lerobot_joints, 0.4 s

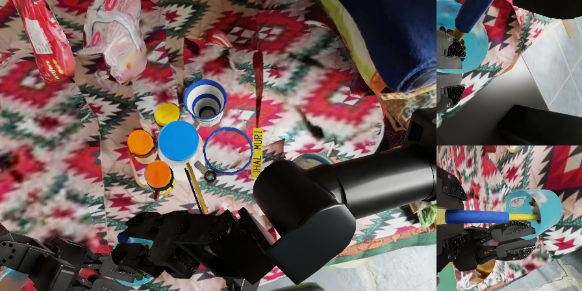R joints -58 -35 83 -132 82 -33 48, 273 137 196, 28 68 -68, -80 56 22, 19. L joints -69 70 -112 -102 15 -25 -50, 216 176 67, -36 -61 -70, -82 57 -8, 7. Camera 158 6 865, 34 -8 -94, -23 -97 0
{"right_j1.pos": -57.9, "right_j2.pos": -34.5, "right_j3.pos": 82.8, "right_j4.pos": -131.8, "right_j5.pos": 82.1, "right_j6.pos": -32.7, "right_j7.pos": 48.0, "right_grip.pos": 23, "left_j1.pos": -69.4, "left_j2.pos": 70.1, "left_j3.pos": -111.9, "left_j4.pos": -102.4, "left_j5.pos": 14.8, "left_j6.pos": -25.3, "left_j7.pos": -50.3, "left_grip.pos": 8}

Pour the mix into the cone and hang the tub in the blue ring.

{"right_j1.pos": -57.5, "right_j2.pos": -36.9, "right_j3.pos": 82.9, "right_j4.pos": -133.6, "right_j5.pos": 82.6, "right_j6.pos": -32.6, "right_j7.pos": 47.2, "right_grip.pos": 0, "left_j1.pos": -69.4, "left_j2.pos": 70.1, "left_j3.pos": -111.9, "left_j4.pos": -102.4, "left_j5.pos": 14.8, "left_j6.pos": -25.3, "left_j7.pos": -50.3, "left_grip.pos": 0}
